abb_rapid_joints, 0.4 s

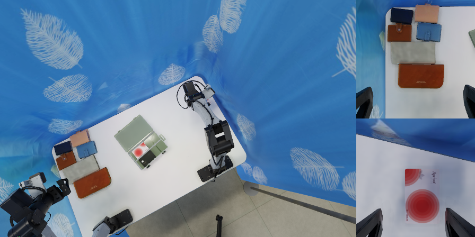R joints -7 109 73 -43 24 67, 373 -423 61, 13 -43 -89, -97 -25 -2, 68. L joints 13 76 99 -85 6 11, 268 356 321, 48 0 -88, 1 -100 0, 98. Camera 106 -144 1192, 20 -9 -97, -46 -89 -1
T_ROB_R: MoveAbsJ [-6.7,109.0,73.1,-43.0,24.2,66.6], vmax, fine, tool0;
T_ROB_R: g_MoveTo 68.1;
T_ROB_L: MoveAbsJ [13.2,76.3,99.0,-85.0,6.1,11.3], vmax, fine, tool0;
T_ROB_L: g_MoveTo 98.2;

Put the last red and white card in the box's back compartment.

T_ROB_R: MoveAbsJ [-7.0,109.0,71.8,-42.1,25.7,65.0], vmax, fine, tool0;
T_ROB_R: g_MoveTo 67.8;
